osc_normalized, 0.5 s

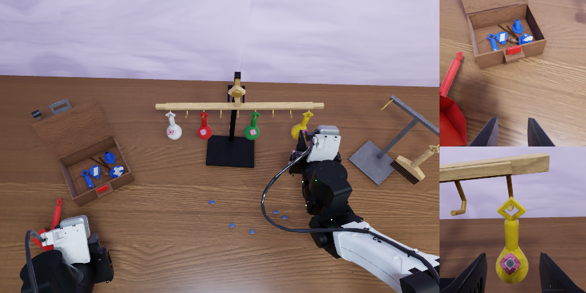R 450 -159 201, 98 -4 -17, -4 -100 0, 38. L 202 311 188, 76 19 -62, 23 -97 -1, 25. Camera 66 59 849, 47 -1 -88, 1 -100 2

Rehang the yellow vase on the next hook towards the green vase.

[0.008, -0.001, -0.001, 0.004, 0.003, -0.005, 0.20, 0.000, 0.000, 0.000, 0.000, 0.000, 0.000, 0.47]
